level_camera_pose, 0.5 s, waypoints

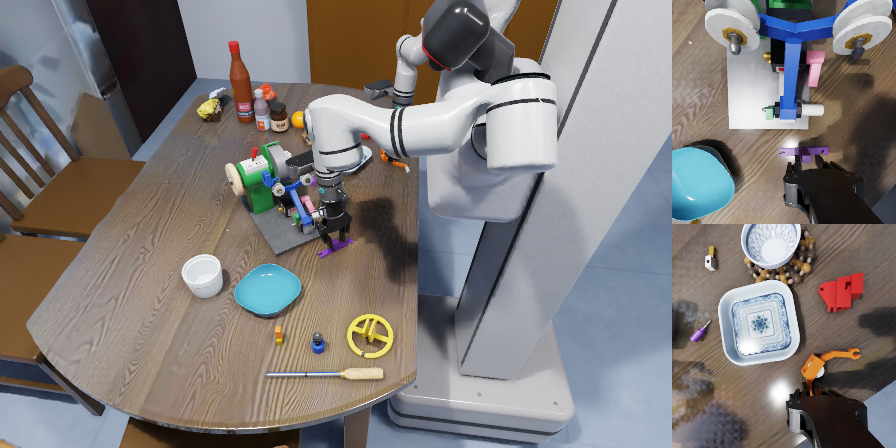R 167 780 1065, -7 99 -10, 72 12 68, 17. L -10 768 709, 7 99 -8, 85 -2 53, 32. Camera 807, -1 71 70, 100 1 0
R542695516493599490572512568017 L498692427507599492585498553032

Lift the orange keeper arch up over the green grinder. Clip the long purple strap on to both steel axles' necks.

R541697516494599490572511568016 L498695427507599492585499552032
